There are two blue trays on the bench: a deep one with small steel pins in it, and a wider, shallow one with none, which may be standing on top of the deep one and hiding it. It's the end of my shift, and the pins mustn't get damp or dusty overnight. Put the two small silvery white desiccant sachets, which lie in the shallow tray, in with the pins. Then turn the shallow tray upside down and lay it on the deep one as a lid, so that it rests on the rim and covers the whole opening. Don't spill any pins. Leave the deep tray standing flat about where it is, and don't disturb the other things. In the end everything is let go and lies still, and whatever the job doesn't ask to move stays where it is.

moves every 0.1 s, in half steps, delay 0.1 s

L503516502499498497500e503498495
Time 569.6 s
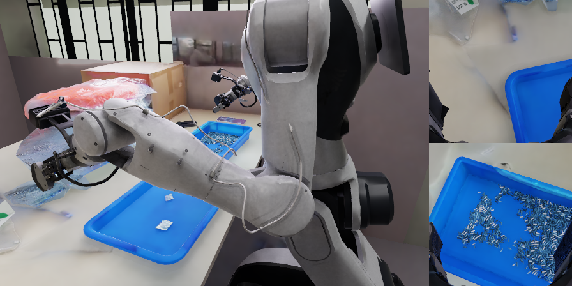C523 R501584546421561505508503600120e622556510 L416576394434557549559498581120e530569353

L510554510496492488500e510494482
L525606512490484476500e520488467
L544640510485480473500e527484458
L559648502482480473500e528482456
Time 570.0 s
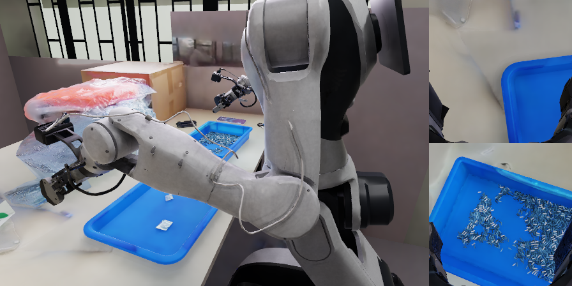C523 R501584546421561505508503600120e622556510 L421596395437569536546496589120e533567348

L563630492480484479500e524482461
L546586490485490487500e515488474
L524540497495498494500e507494490
L506510499
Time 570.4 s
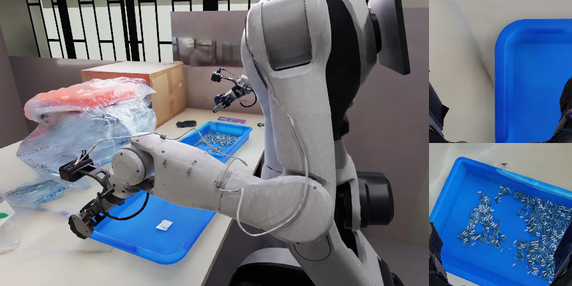C523 R501584546421561505508503600120e622556510 L428610394441576527540499591120e537565344

hold
hold
hold
L501522498498500499460
L501542498498500499460
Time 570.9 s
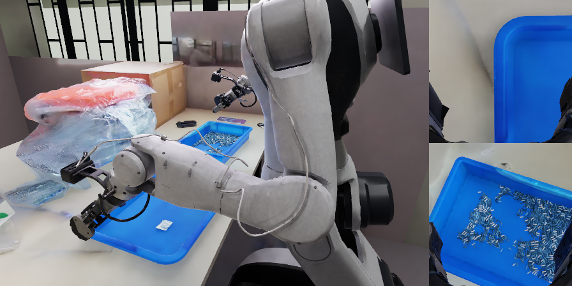C523 R501584546421561505508503600120e622556510 L428612394441576526541500591108e537565344

L502534501498500499460
L503528502500500500465
L501528503502500501477
L503532502501500498490
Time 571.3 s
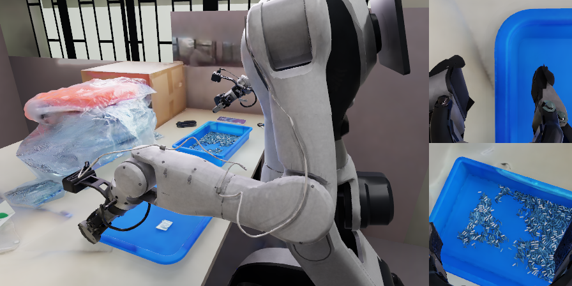C523 R501584546421561505508503600120e622556510 L428619394441576526540500591056e537565344

L502522501
L501516503
L498514503
L501516503
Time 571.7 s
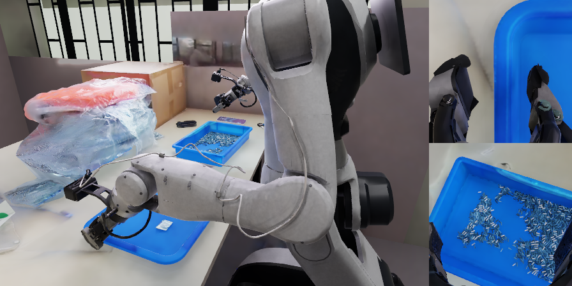C523 R501584546421561505508503600120e622556510 L429623394441577526540500591055e537566345

L501514503
L501514503
L499514504
L499508504
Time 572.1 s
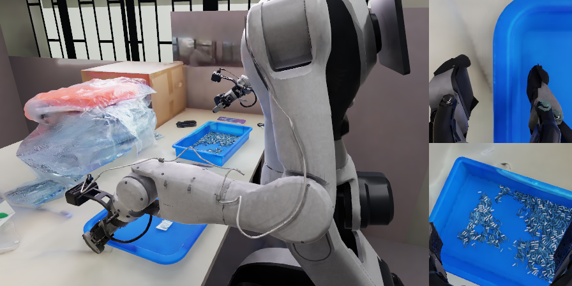C523 R501584546421561505508503600120e622556510 L429626393441577526540500591055e537566345

L499502504500500500460
L499500504499500502460
L501500503500500500460
L499500502500500500476
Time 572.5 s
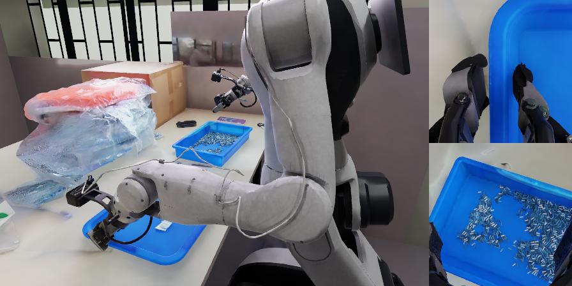C523 R501584546421561505508503600120e622556510 L429626394441577526541500591025e537566346

L499500502500500500476
L500500500500500500476
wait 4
L514490497500492500490
L531482494500482500490
L548484494502474501490
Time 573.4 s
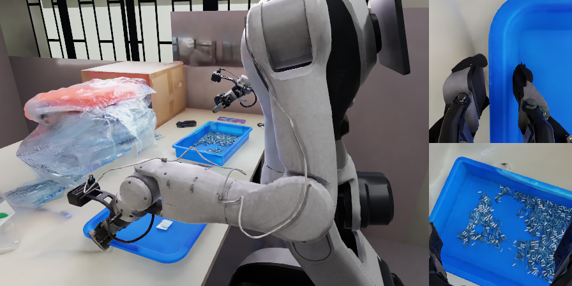C523 R501584546421561505508503600120e622556510 L431625393440577522535500594025e541566347

L554490496502472501490
L558494501502470501490
L555496504502468501490
L556496510503468499490
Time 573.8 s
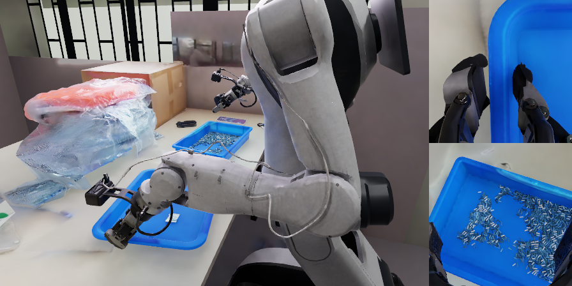C523 R501584546421561505508503600120e622556510 L444624392436576506509500600025e554566353

L556496514503468499490
L555496518503468499490
L554496520502470501490
L544496518500476500490
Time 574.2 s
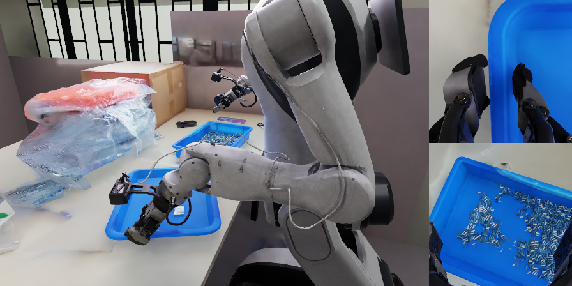C523 R501584546421561505508503600120e622556510 L454623394436576491486500599024e562565361

L534498514501482498490
L517498507503492499519
L505498503502498501519e511496512
L500498500499500502516e506498509
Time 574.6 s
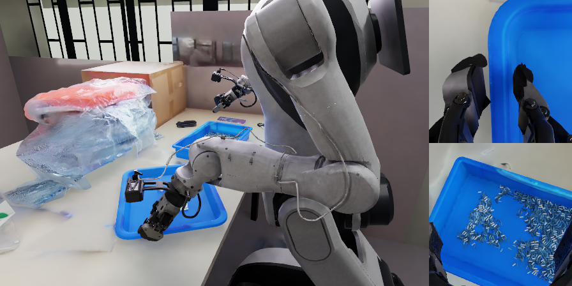C523 R501584546421561505508503600120e622556510 L458623395437577488481500598039e566564365

hold
hold
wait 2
L500466500500500500509
L500432500500500500509
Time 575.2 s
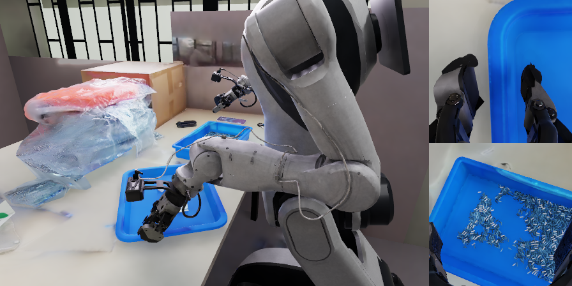C523 R501584546421561505508503600120e622556510 L458621395438577487481501598045e567564366

L496410502502500501506
L498408503e504500515
L495440504e508500517
L495478504
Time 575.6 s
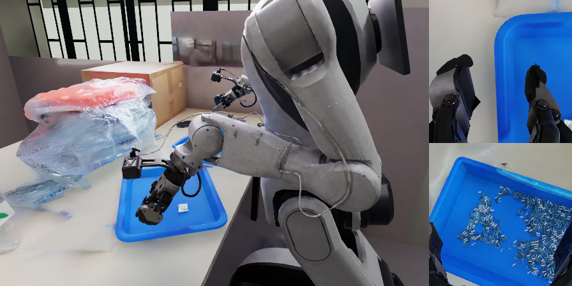C523 R501584546421561505508503600120e622556510 L458605395437577488481500598051e567564366

hold
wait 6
L489502495499500502500e493502493
L458506473495502507500e466512472
L412510440492502512500e431520445
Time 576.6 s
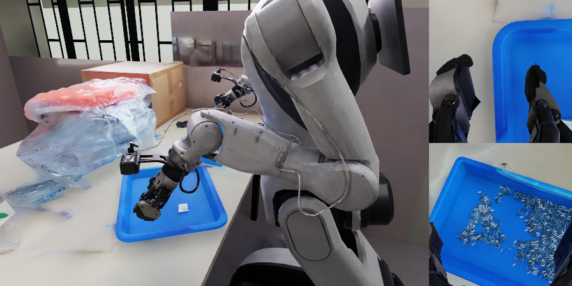C523 R501584546421561505508503600120e622556510 L454606394436576488482500598051e562565364

L370498404489498517500e400522430
L339470373490492522500e380512423
L327438356492486526500e373500423
L337412352494482527500e382486432
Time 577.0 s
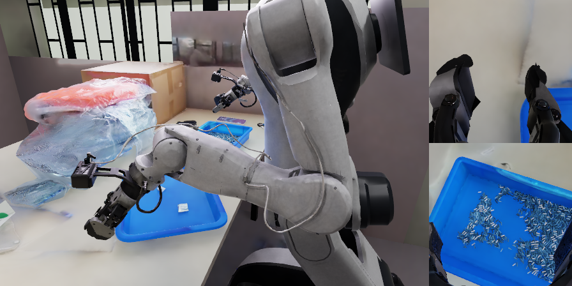C523 R501584546421561505508503600120e622556510 L421599369426564481476501597051e542566350

L368408374497482522500e404480446
L417432416499488516500e438484467
L464470464498494506500e475492488
L494498491
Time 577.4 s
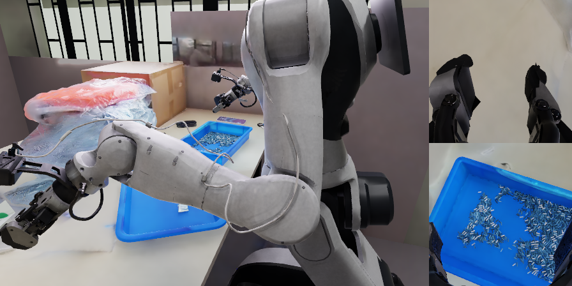C523 R501584546421561505508503600120e622556510 L407588355422557475470499595051e530565343

hold
hold
hold
R498504496e498502499
R494518481495498497500e492510494
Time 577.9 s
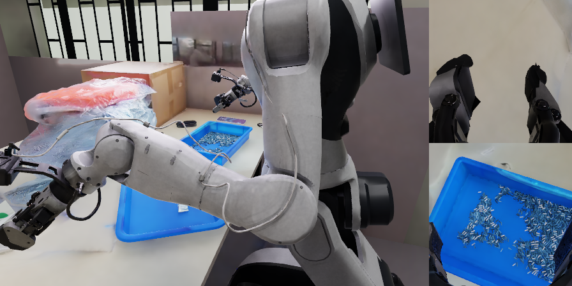C523 R501584546421561505508503600120e621557510 L407588355422557475469499595051e529565343

R487534462492494494500e482520490
R477550441487490494500e472528484
R469560418484486492500e463536480
R461564394481480489500e453542477
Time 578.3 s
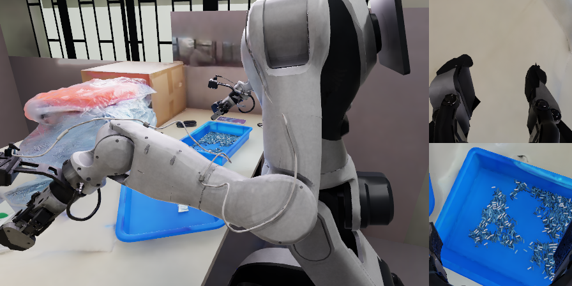C523 R497594535425566495502510599120e616562507 L407588355422557475469500595051e529564343

R451560370481474489500e442544475
R445552351483470489500e432546473
R441542331487464491500e425544471
R440528318490458493500e418540471
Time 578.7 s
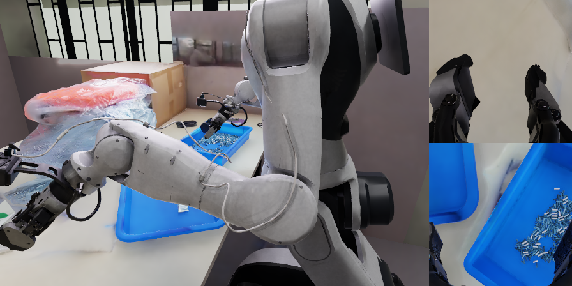C523 R487606506435570472483522596120e604570502 L407588355422557475469500595051e529564343

R447514311495452494500e414536470
R452498312499450497500e408530471
R460488318506448499500e408522471
R471480330511448502500e409516474
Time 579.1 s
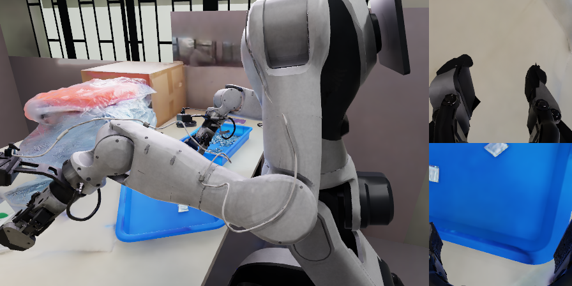C523 R478609468452573452452523584120e587576496 L407588355422557475469500595051e529564343

R480474346514450505500e415510476
R488472366518454505500e419504476
R493472386520460509500e427500479
R495476407520464509500e439496483
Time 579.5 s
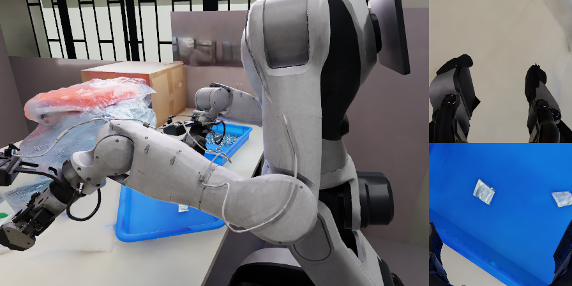C523 R476603438467579449424510565120e571577491 L407588355422557475469500595051e529564343

R500482430519470508500e450494485
R499484451514480507500e464496490
R500490471508488503500e479496495
R499496487503494502500e489498498
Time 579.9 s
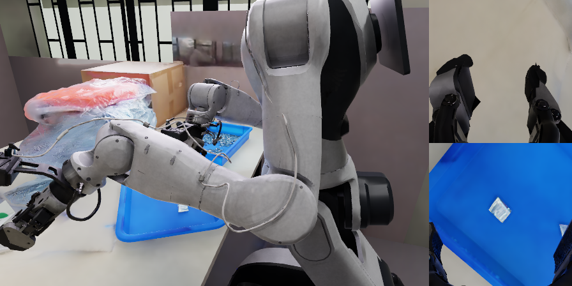C523 R476601430470582452416502555120e564577489 L407588355422557475469500595051e529564343

hold
hold
hold
hold
R500520500500500500460
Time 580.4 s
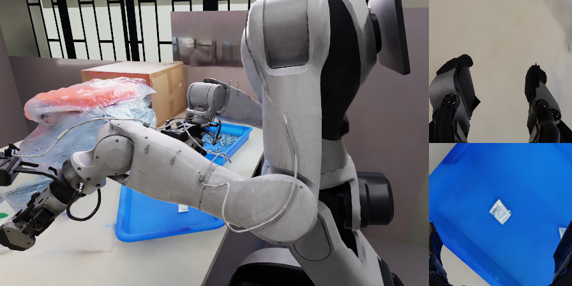C523 R476601429470582452416501554120e564577489 L407588355422557475469500595051e529564343

R500542500500500500460
R506564502499500497460
R506570502499500497477e510500528
R506572502502502497489e507500529
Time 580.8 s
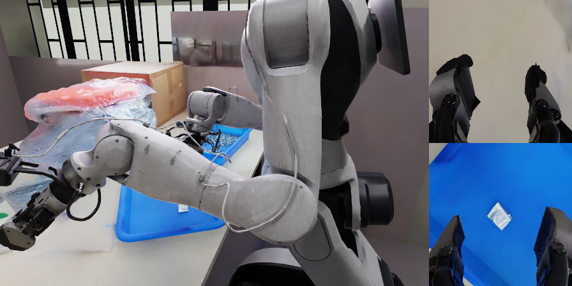C523 R475611428470581450416502554070e565577491 L407588355422557475469500595051e529564343

R504570505
R503560502
R505554503
R506550502
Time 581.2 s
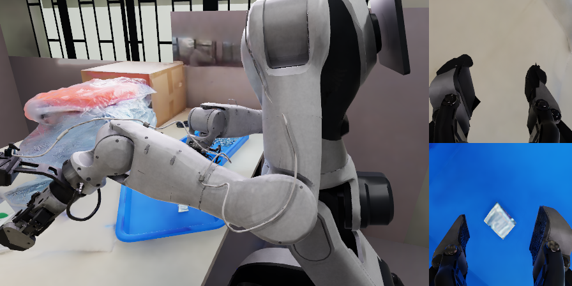C523 R475622429469582452417501555067e566577494 L407588355422557475469500595051e529564343

R505548503
R503530502501500498460
R503512502501500498460
R502502501500500500460
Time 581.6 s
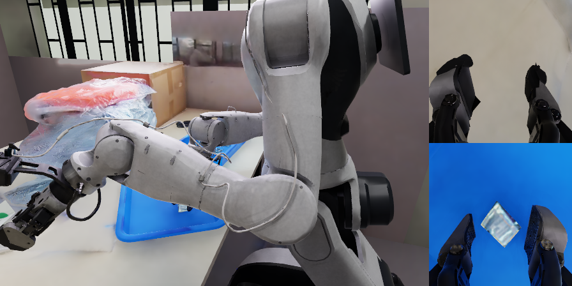C523 R476628429470582452417502555036e567577494 L407588355422557475469500595051e529564343

R502502501500500500464
R502502501500500500467
R502502501500500500468
R502502501500500500468
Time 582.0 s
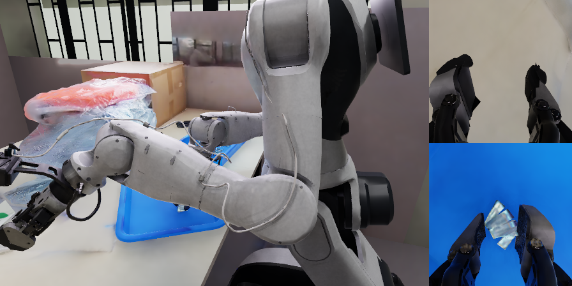C523 R476628429470582452417502555032e567577494 L407588355422557475469500595051e529564343

R500470500
R500440500
R495416497
R495410497
R492408497
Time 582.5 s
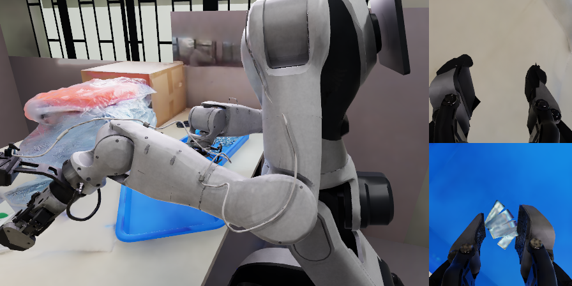C523 R477615429471583453416502555032e566577493 L407588355422557475469500595051e529564343

R491406499
R492440497e477496509
R492476497e485496514
hold
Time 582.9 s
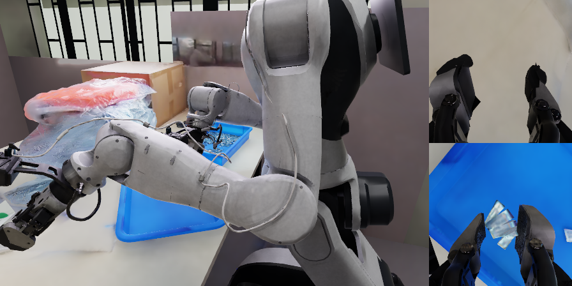C523 R476604429470582452416502555032e563576493 L407588355422557475469500595051e529564343

hold
hold
R492496509497506501490e502500501
R477492530496520499490e509502497
R461488568492542497490e521504490
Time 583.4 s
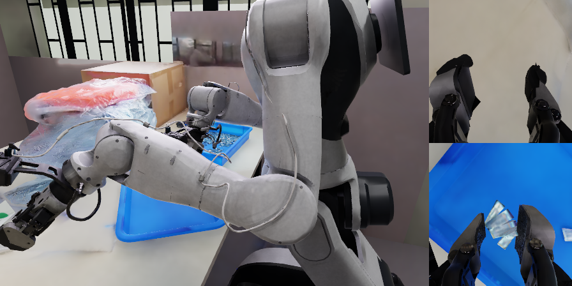C523 R474603432467582453420502560032e564576493 L407588355422557475469500595051e529564343

R449484606489564498490e535506485
R450486645488580497490e545506480
R464494681488592497490e552504477
R486506718489600495490e557502476
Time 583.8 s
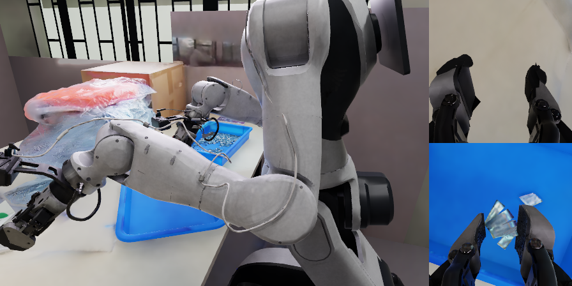C523 R464601461447580472464509593032e571577490 L407588355422557475469500595051e529564343

R523516743493606495490e561500474
R563518756499608494490e564496474
R603518750503604495490e561494474
R629514733508598496490e557492476
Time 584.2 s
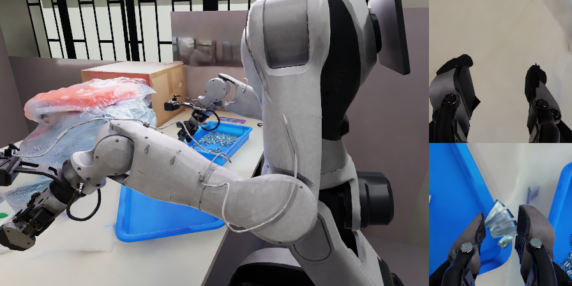C523 R475603513443581515539511591032e583577486 L407588355422557475469500595051e529564343

R644508700511588495490e551490479
R638498660513572495490e541490482
R615494612511552495490e531492487
R573496564507530497490e518494491
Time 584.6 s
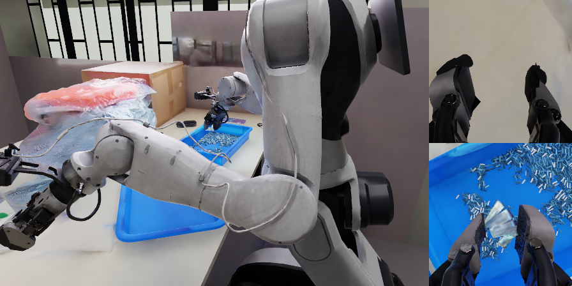C523 R502603547463580548581502559032e591575483 L407588355422557475469500595051e529564343

R530498523503512499490e509498494
R508500503
hold
hold
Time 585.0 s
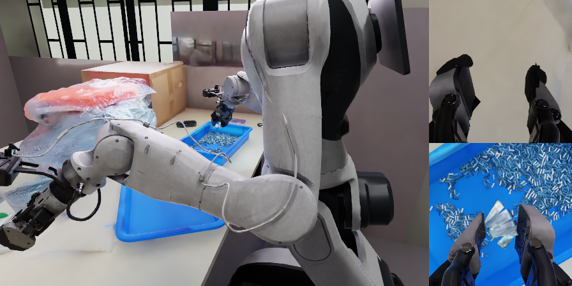C523 R506603550466579551583501555032e593575482 L407588355422557475469500595051e529564343

hold
R501522498
R503542499
R507564497
R506570499
R505570496497502498490
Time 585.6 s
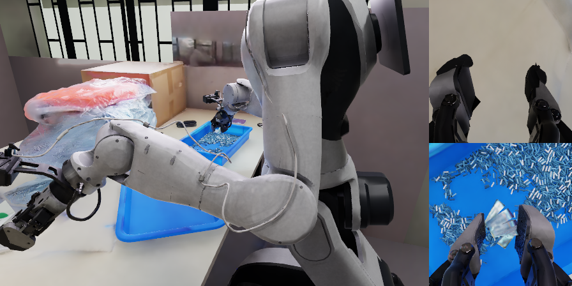C523 R505613550465578551583502555032e594574480 L407588355422557475469500595051e529564343

R504564498
R504558498
R506554499
R504534498498500499518
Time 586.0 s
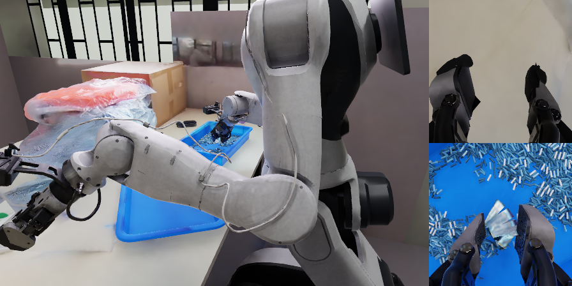C523 R506624550465579551584502554032e594574478 L407588355422557475469500595051e529564343

R504514498498500499518
R501502498500500500515
hold
hold
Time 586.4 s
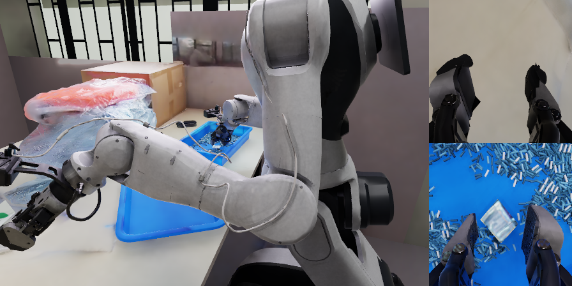C523 R506626550466579550584502554048e595574478 L407588355422557475469500595051e529564343

hold
hold
R500470500
R500438500
